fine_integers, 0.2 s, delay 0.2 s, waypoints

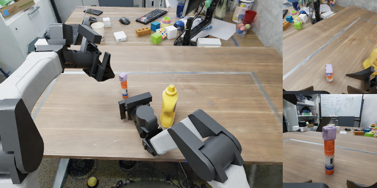R 523 94 36, 92 39 -2, 39 -92 -1, 71. L 540 176 196, 60 -63 -49, -73 -69 0, 70. Camera 12 26 638, 68 3 -73, 2 -100 -1
52310,9403,3611,-20189,-3996,-19821,7075,53960,17554,19602,22173,-9550,13000,6990

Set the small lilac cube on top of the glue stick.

done
